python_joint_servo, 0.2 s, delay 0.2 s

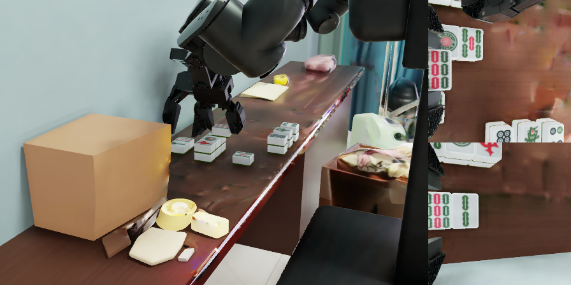R joints -34 -21 50 -82 18 33 64, 444 -14 39, 0 48 -88, 100 2 1, 54. L joints -32 41 -63 -123 3 60 -44, 313 26 82, 2 -47 -88, -100 -3 -1, 45. Camera -135 1104 478, 38 -86 -35, -92 -40 0
right.servo_j([-0.596, -0.359, 0.881, -1.436, 0.311, 0.579, 1.116])
right.gripper.move(0.054)
left.servo_j([-0.550, 0.721, -1.104, -2.148, 0.061, 1.047, -0.774])
left.gripper.move(0.045)

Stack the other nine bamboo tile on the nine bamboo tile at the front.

right.servo_j([-0.592, -0.337, 0.888, -1.359, 0.308, 0.532, 1.094])
right.gripper.move(0.033)
left.servo_j([-0.489, 0.710, -1.137, -2.201, 0.045, 1.085, -0.715])
left.gripper.move(0.033)
